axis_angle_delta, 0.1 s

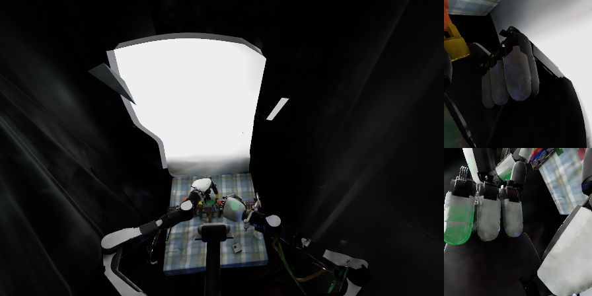R 411 -84 213, 18 23 -96, -31 -91 -28, 67, tips 50 125 68, 60 33 75, 27 85 -6, 44 78 -15, 57 75 -29. L 497 -2 154, 3 -87 -49, 100 3 0, 22, tips 38 -96 71, 42 -51 77, 19 -77 4, 34 -75 -9, 48 -74 -22. Camera -47 -45 1183, 64 0 -77, -3 -100 -3

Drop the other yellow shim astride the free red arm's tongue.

right position: 0.8 -0.1 -0.4; rotation: 0.12 0.31 -0.94 7.8; gripper: 8.0; thumb: 0.0 0.2 0.0; index: 0.0 -0.2 0.0; middle: 0.0 0.0 0.0
left position: -0.1 -0.4 -2.4; rotation: -0.02 -0.47 -0.88 1.1; gripper: 0.7; thumb: 0.0 0.0 0.0; index: 0.0 0.0 0.0
